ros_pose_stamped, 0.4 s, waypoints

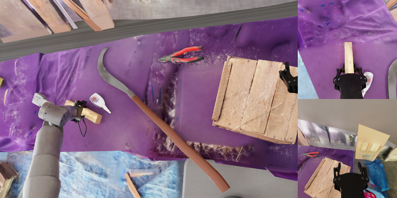R 472 -223 216, 82 11 -57, 14 -99 0, 70. L 371 594 19, 14 40 -91, 95 -33 0, 33. Camera 302 -195 849, 13 49 -86, 8 -87 -48
right_pose: {position: {x: 0.4716, y: -0.2231, z: 0.2163}, orientation: {x: -0.883, y: -0.062, z: -0.464, w: 0.031}}
right_gripper: {position: 0.0700}
left_pose: {position: {x: 0.3708, y: 0.5938, z: 0.0187}, orientation: {x: -0.795, y: -0.567, z: -0.175, w: 0.126}}
left_gripper: {position: 0.0328}

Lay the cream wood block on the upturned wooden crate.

left_pose: {position: {x: 0.3715, y: 0.5787, z: 0.0719}, orientation: {x: -0.795, y: -0.567, z: -0.175, w: 0.126}}
left_gripper: {position: 0.0000}
